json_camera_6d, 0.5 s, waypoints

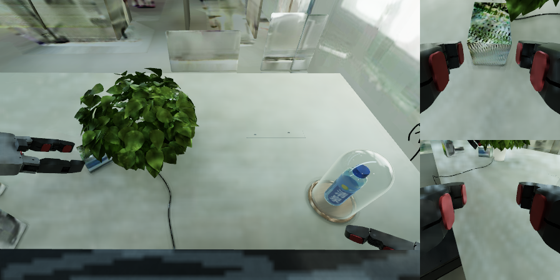R 381 312 547, -82 -13 56, 49 -65 58, 106. L -552 66 812, 54 13 83, 63 60 -50, 106. Base. Head 0 49. Camera 747, 0 -66 -75
{"right": {"position": [0.381, 0.312, 0.547], "rotation": [-0.290, -0.751, -0.594, 0.494, -0.649, 0.579], "gripper": 0.106}, "left": {"position": [-0.552, 0.066, 0.812], "rotation": [0.558, -0.793, -0.245, 0.626, 0.596, -0.503], "gripper": 0.106}, "base": [0.000, 0.000, 0.000], "head": [0.000, 0.851]}

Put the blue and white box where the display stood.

{"right": {"position": [0.381, 0.312, 0.547], "rotation": [-0.290, -0.751, -0.593, 0.494, -0.648, 0.580], "gripper": 0.106}, "left": {"position": [-0.536, 0.071, 0.834], "rotation": [0.549, -0.799, -0.245, 0.630, 0.588, -0.507], "gripper": 0.058}, "base": [0.000, 0.000, 0.000], "head": [0.000, 0.851]}
